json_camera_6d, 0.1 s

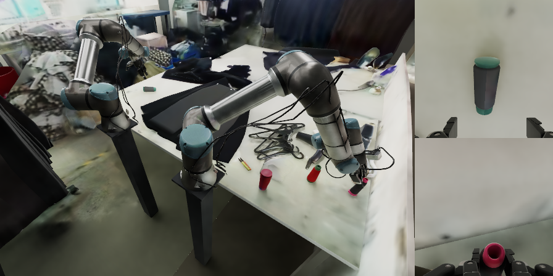R 734 217 899, 35 92 19, -78 40 -48, 31. L -550 -550 1709, 32 69 65, -7 -66 75, 82. Camera 847, -1 -75 -66
{"right": {"position": [0.734, 0.217, 0.899], "rotation": [0.516, -0.019, -0.857, -0.782, 0.398, -0.479], "gripper": 0.031}, "left": {"position": [-0.550, -0.550, 1.709], "rotation": [-0.945, 0.285, 0.161, -0.073, -0.661, 0.746], "gripper": 0.082}}

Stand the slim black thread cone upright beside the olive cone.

{"right": {"position": [0.735, 0.221, 0.902], "rotation": [0.514, -0.022, -0.857, -0.782, 0.400, -0.479], "gripper": 0.000}, "left": {"position": [-0.551, -0.548, 1.709], "rotation": [-0.945, 0.286, 0.158, -0.074, -0.660, 0.748], "gripper": 0.082}}
